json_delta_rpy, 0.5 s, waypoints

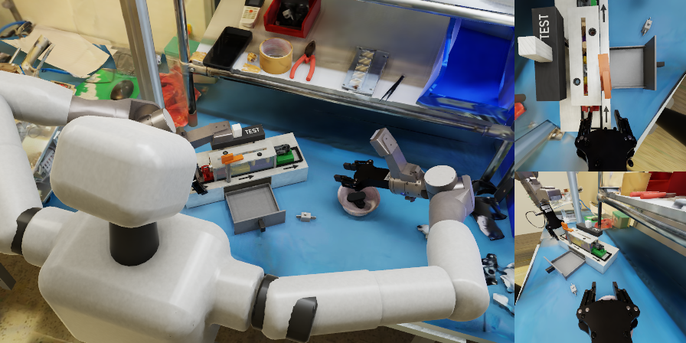R 509 -258 121, 27 85 -45, 95 -30 0, 39. L 396 90 82, 22 -26 -94, -83 -56 -4, 53. Camera -310 -292 1108, 60 19 -78, 31 -95 0

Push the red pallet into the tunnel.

{"right": {"position": {"x": -0.1, "y": 0.0, "z": -0.1}}, "left": {"position": {"x": 9.9, "y": -14.4, "z": 0.9}, "rotation": {"roll": -0.1, "pitch": 0.0, "yaw": -0.1}}}
